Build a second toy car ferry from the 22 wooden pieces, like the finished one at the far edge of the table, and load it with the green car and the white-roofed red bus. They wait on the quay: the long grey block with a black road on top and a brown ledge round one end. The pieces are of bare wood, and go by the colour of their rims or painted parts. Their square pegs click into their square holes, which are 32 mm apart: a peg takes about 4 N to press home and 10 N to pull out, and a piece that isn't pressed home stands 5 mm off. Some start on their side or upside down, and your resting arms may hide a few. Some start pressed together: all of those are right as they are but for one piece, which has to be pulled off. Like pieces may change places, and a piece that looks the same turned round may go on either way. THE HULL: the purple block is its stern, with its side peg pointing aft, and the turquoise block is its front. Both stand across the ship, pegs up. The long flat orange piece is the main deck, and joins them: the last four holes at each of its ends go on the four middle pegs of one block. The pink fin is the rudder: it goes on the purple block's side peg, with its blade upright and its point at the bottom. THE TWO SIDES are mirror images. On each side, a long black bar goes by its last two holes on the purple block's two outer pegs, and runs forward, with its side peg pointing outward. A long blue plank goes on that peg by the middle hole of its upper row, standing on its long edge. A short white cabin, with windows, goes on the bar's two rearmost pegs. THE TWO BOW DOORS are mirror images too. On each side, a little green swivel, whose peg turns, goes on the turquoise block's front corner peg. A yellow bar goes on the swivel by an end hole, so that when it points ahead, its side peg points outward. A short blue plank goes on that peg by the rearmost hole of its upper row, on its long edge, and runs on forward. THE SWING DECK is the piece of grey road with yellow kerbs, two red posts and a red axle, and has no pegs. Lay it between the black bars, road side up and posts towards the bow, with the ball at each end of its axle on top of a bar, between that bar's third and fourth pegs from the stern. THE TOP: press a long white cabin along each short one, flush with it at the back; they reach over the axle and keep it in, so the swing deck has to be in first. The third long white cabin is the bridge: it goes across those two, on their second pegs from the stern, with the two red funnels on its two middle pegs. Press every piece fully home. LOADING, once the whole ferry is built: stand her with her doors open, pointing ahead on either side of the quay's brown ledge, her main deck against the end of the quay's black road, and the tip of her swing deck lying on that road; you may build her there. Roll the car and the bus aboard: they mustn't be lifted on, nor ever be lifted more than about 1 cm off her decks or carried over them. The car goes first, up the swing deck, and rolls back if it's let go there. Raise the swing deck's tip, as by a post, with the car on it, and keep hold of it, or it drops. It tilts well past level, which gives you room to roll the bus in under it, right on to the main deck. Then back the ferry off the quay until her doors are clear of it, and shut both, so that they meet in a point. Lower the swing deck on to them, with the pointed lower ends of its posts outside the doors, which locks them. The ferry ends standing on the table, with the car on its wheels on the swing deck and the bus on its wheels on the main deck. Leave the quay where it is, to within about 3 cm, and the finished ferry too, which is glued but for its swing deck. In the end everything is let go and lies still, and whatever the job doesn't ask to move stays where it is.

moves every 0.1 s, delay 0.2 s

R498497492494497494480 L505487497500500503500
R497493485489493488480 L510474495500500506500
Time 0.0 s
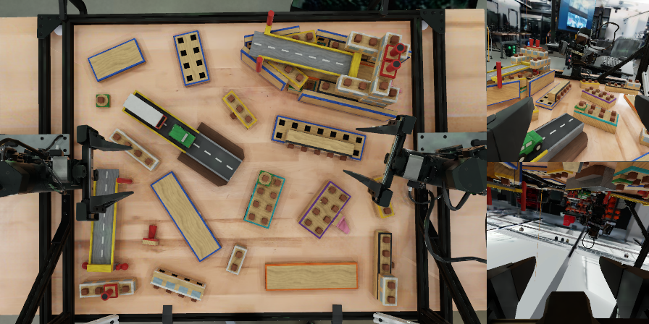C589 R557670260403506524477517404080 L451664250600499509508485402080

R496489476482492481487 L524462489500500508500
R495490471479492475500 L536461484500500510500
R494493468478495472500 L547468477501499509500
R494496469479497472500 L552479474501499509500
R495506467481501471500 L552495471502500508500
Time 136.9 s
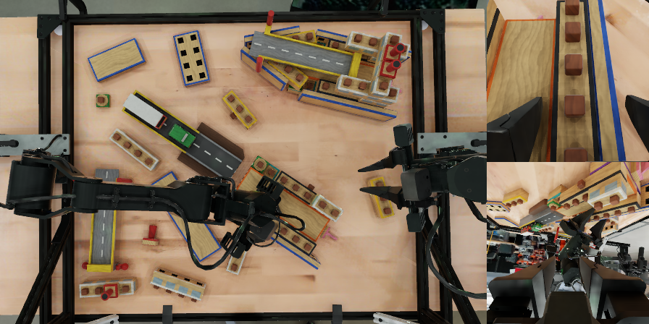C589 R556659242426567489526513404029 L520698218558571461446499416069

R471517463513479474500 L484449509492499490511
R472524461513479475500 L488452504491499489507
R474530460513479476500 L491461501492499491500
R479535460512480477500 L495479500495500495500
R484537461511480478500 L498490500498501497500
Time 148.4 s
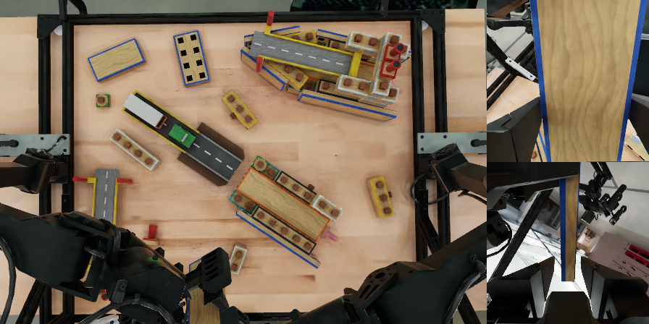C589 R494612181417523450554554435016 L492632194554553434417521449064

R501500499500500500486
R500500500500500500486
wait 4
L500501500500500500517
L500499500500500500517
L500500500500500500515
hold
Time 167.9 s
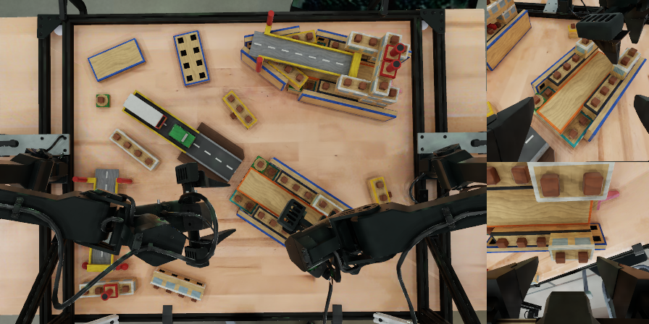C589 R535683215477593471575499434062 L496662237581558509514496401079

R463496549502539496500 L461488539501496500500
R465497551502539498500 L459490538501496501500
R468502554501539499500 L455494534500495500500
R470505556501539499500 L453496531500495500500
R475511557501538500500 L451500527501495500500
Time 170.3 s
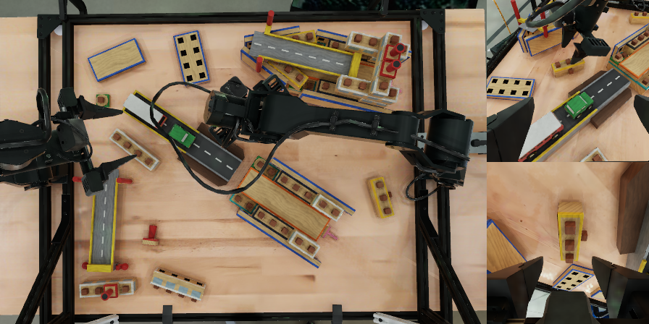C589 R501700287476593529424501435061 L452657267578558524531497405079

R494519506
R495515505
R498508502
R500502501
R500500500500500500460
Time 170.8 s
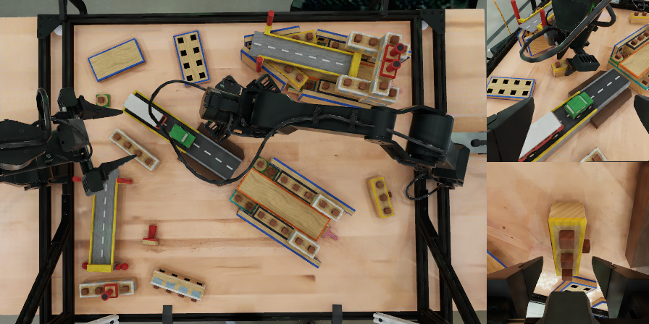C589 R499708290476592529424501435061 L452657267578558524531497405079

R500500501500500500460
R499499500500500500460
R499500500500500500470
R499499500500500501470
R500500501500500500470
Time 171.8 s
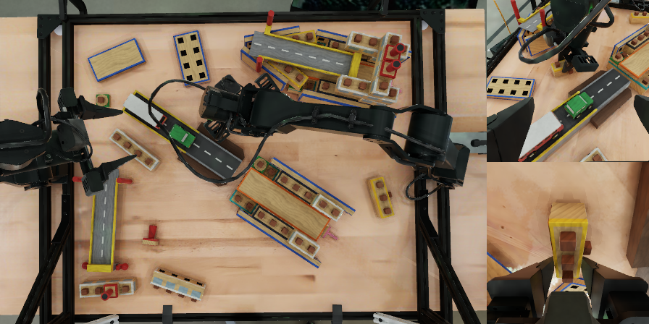C589 R499708290476592529424500435031 L452657267578558524531497405079

R501473500
R498468504496513507490
R496471509493525512490
R496479511491533514490
R496482511490534515490
R496484511490533515490 L512499508505499500480
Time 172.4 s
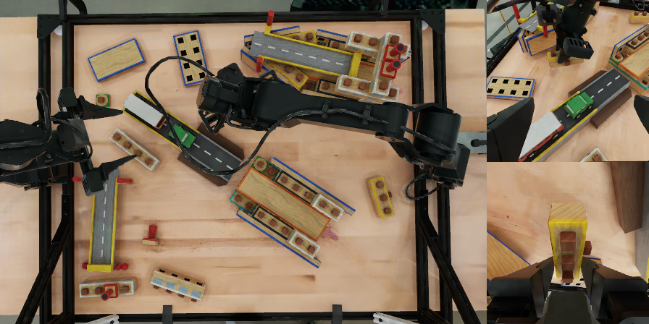C589 R498696293473592529409486460031 L452657267578558524531497405079

R497483511490533515490 L524499518510497501480
R497482512489533516490 L539502529517495503488
R497483511488533516490 L548506536521493505500
R497483511488533516490 L550512539524492506500
R498483511488533515490 L549517539524492507500
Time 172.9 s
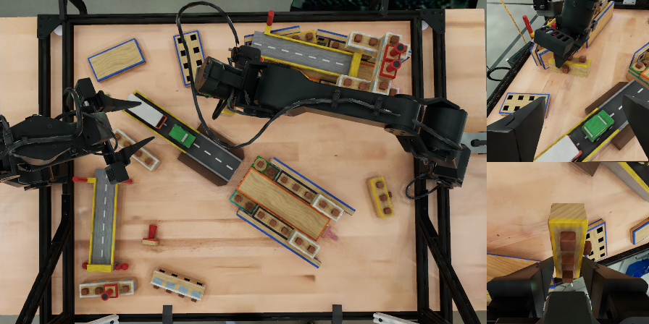C589 R496688298468590531410461520031 L465659277574555540536518408060

R498482511488532516490 L537518530518493507500
R499482512488532516490 L526515522513494505500
R500485510489528514490 L513509511507497503500
R500486508490524512490 L504503504503499501500
R499491504495513507490
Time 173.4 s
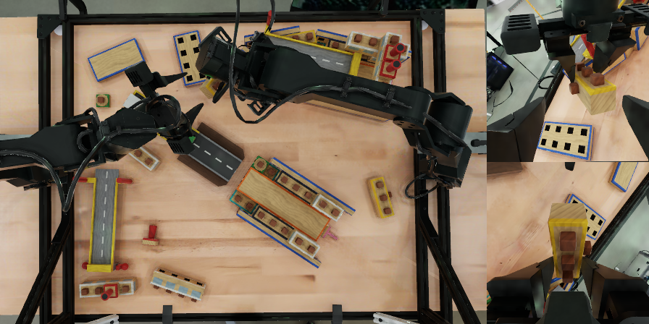C589 R495680304464587533448452571031 L482666291563548562541547422060

R499496501498504503490
hold
hold
hold
hold
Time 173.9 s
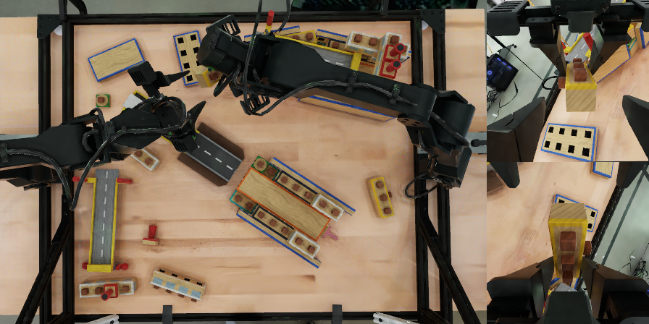C589 R494679305463587533459453578031 L482666291563548561541547422060

L507502506
L514505511500500498500
L516510515
L516512515
L515510513
L513508511
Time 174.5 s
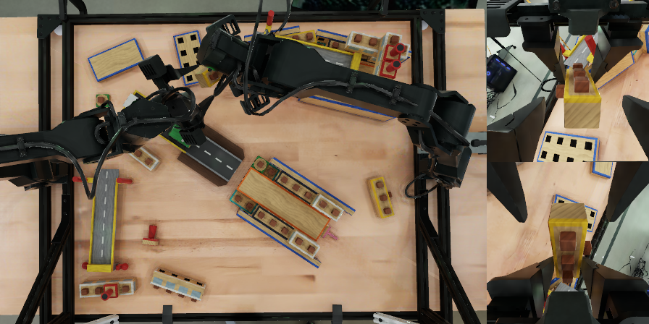C589 R494678305463587533459453578031 L487670296564547561542546422060

L507505505
L502502502
L500501500500501500460
L499501500500500500460
L499501500500500500460
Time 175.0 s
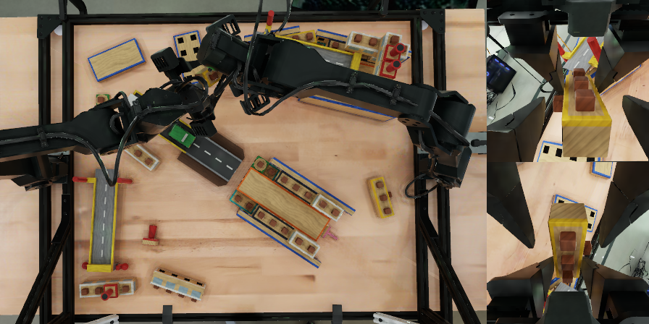C589 R494678305463587533459453578031 L490672299564547561542546421048

L500500499500500500469
L500501500500500501469
L500500500500500500469
hold
hold
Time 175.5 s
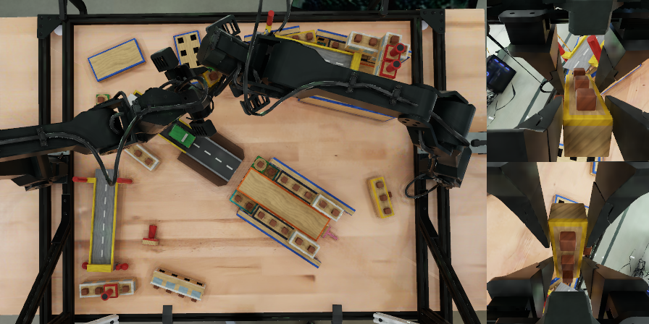C589 R494678305463587533459453578031 L490672299564547561542546421032

hold
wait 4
R500500500500500499517
R500501500500500499517
R499499500501500500516
hold
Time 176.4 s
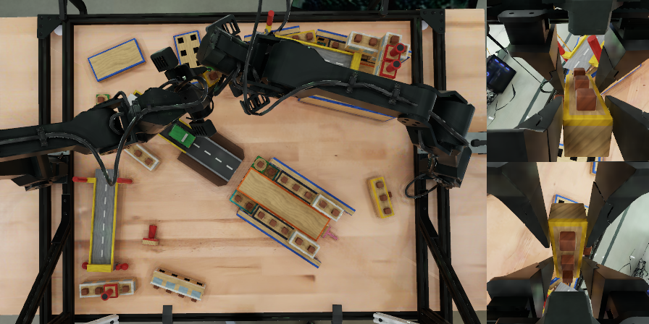C589 R494678305463587533459453578045 L490672299564547561542546421032

hold
hold
hold
R505489495
R510478491
R512466483502495500513
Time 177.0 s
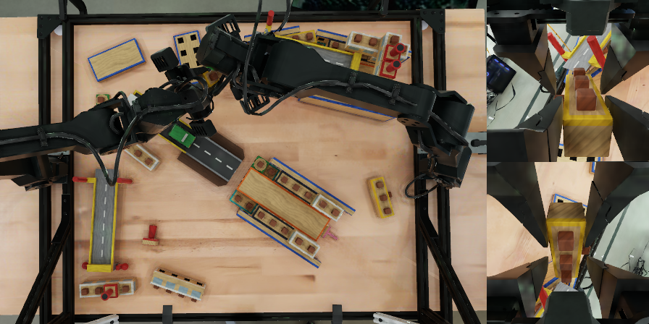C589 R495677305464587534459453578047 L490672299564547561542546421032

R511459478504491500513
R509454470508482499508 L504498487497504497490
R508452467511476499500 L508495474494508493490
R509452465513474499500 L510491456490514489490
R512451464513475499500 L511487444487518487490
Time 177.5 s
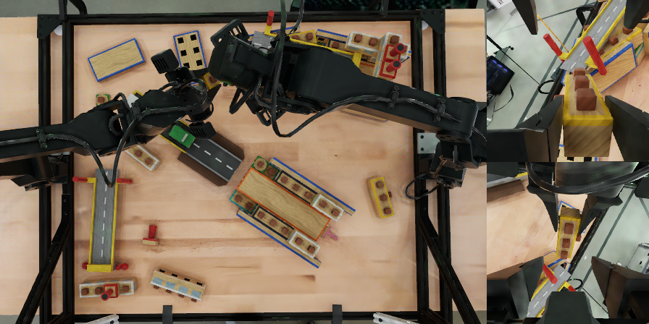C589 R500656293456584533443446562060 L492671294569546556539541418032

R516453464514475499500 L508487437485520487490
R519454465515474499500 L504486436484520488490
R522456466516474500500 L498485436484521489490
R524457466516474500500 L495486436484521490490
R521468465517472498500 L490486438485521491490
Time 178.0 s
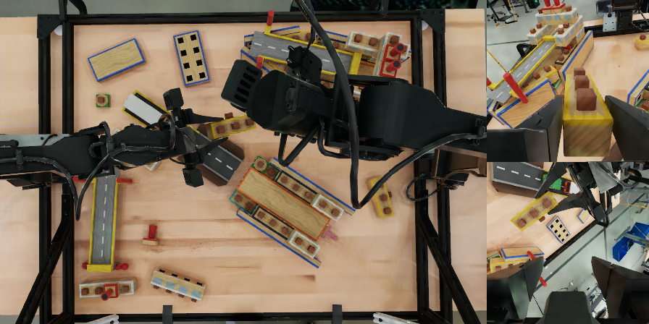C589 R508633275442577528424437517060 L495665264590538519515512402032

R517477466519470497500 L486486440485521492490
R505497466520469495500 L486489454488517495490
R496511467520470494500 L488491467491513497490
R487528467520470493500 L494495485495506498490
R483537467520469492500 L498498495
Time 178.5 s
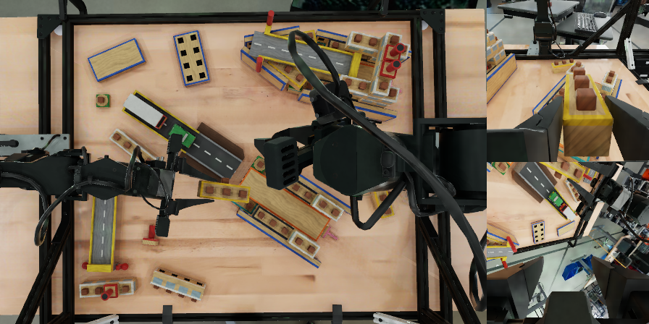C589 R513625258434573518428445458060 L490660238594528482485489402032

R483544467520469492500
R485546466519469493500
R490547467519470494500
R494545468518471494500
R498536476514477495500
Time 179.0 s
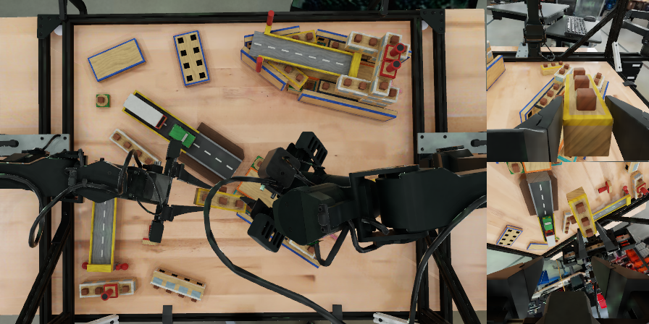C589 R507646241436576507460474412060 L490659237594526480482487402032

R499525483510483498500
R500513492505492499500
R500504497
hold
hold
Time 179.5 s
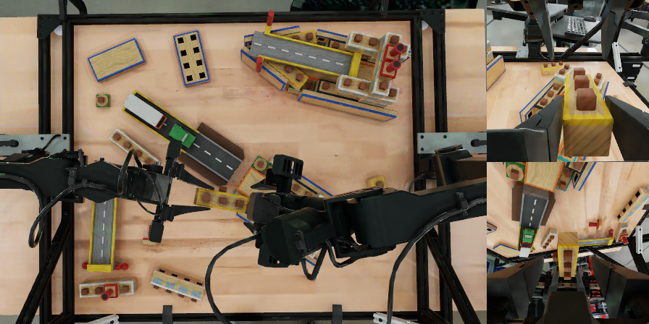C589 R507657233438579502484489402060 L490659237594526480482487402032

hold
R495506501
R489513501
R485519501
R485520500
R487516500
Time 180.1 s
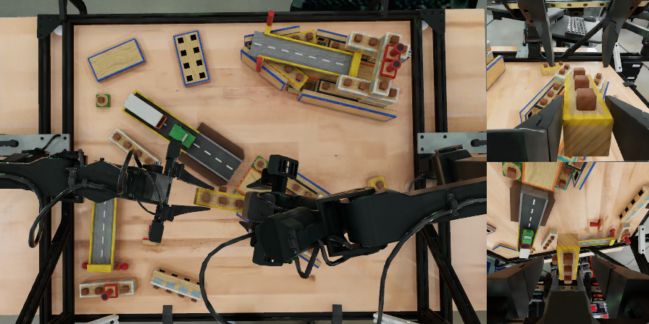C589 R504661234438578502483489402060 L490659237594526480482487402032

R490514501
R494507500
R498503500
R501500500500501500460
R500500500500500501460
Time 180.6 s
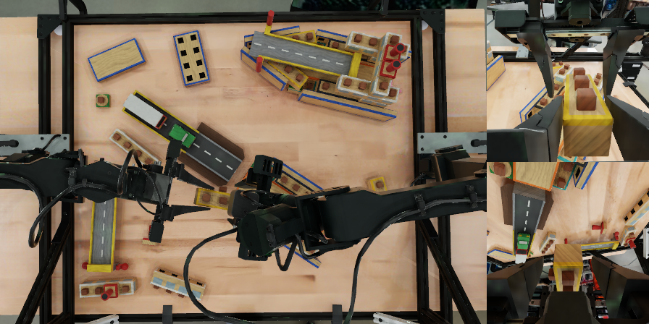C589 R499667234438579502483489402060 L490659237594526480482487402032

R500501500500500500460
R500500500500500500470
R500500500500500500470
R501500499500500500470
hold
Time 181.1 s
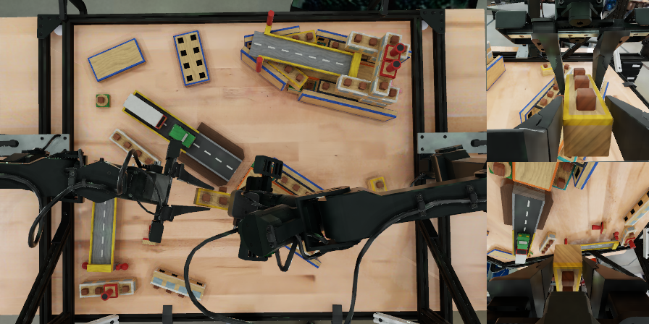C589 R499667234438578502483489402031 L490659237594526480482487402032

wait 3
L500500500500500500517
L499501500500500501517
L500501501501500500515
L500499500
hold
hold
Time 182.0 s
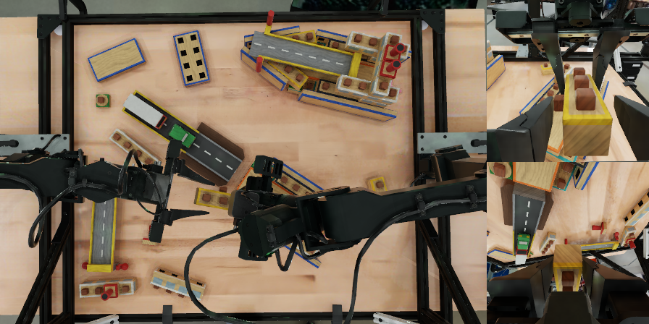C589 R500667234438578502483489402031 L490659237595526480482488402047

hold
L487497502
L474493506
L478497522503495506533
L488501536506491511533
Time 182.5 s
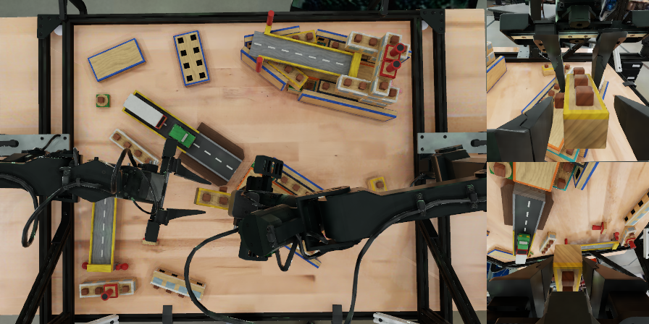C589 R500667234438578502483489402031 L485657238595526480483488402047

R509492504500499502490 L500506551509487516521
R518484508500499504490 L507508558509486519500
R530477512500498506490 L504510563508486521500
R538474515501497507490 L499510562507486522500
R544476515501497508490 L490512562506487523500
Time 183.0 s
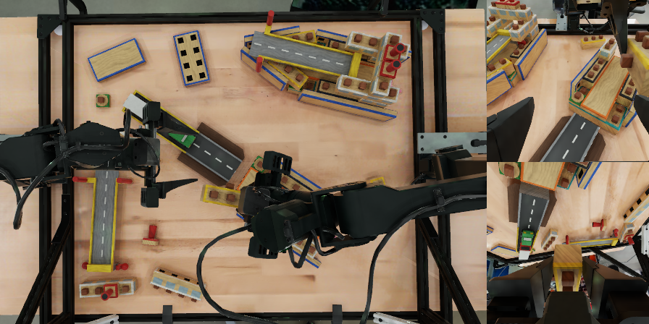C589 R506661237434575502484488402031 L483660263585553503505498400079

R545478515502497508490 L485513560504488523500
R547483514502497509490 L478518557502489522500
R549487512502497509490 L475522553500490522500
R550494512503497510490 L471528550498491521500
R550498512504497510490 L468531547497491520500
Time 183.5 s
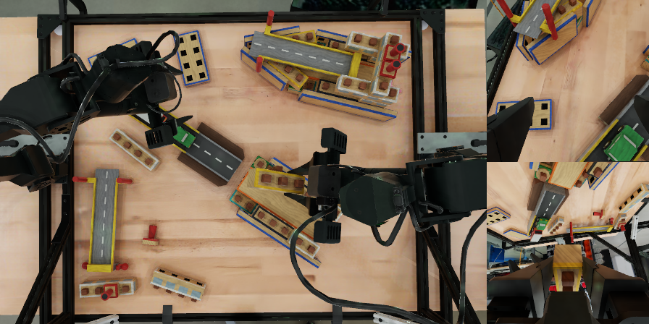C589 R529650245423564500491488401031 L474668292556580521524509403079

R550507510504497511490 L465534541495492519500
R550511509505497512490 L463535538494493518500
R547521507506498513490 L460536533492494518500
R543526506507498513490 L458535531492494517500
R531528504506498511490 L454534526490494516500
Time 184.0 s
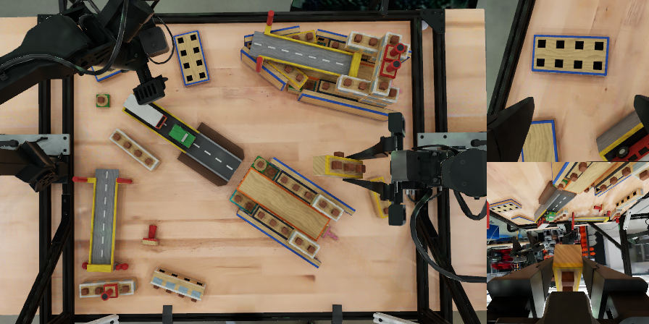C589 R554653251411546500498494400031 L456685311524596517533508406079

R520524504505499510490 L453532522488494515500
R509513501503499505490 L461525515490495512500
R502505500 L471518510492497508500
L486509504496499504500
L496502502
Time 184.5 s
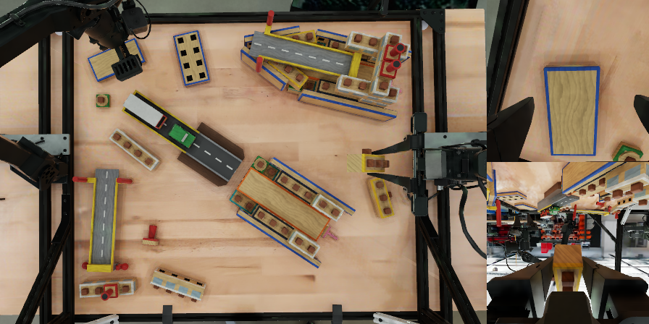C589 R563661253406533500500501400031 L435698320500600501541501409079

hold
hold
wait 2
L500510500
L500519501
L500525501
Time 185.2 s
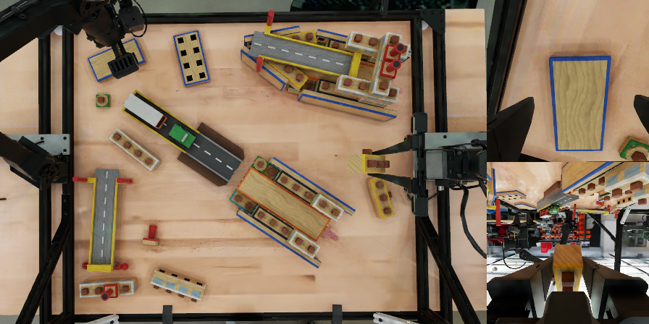C589 R563661253406533500500501400031 L434700321499600500541500409079

L500525501
L500521500
L501516500
L501509500
L500503500
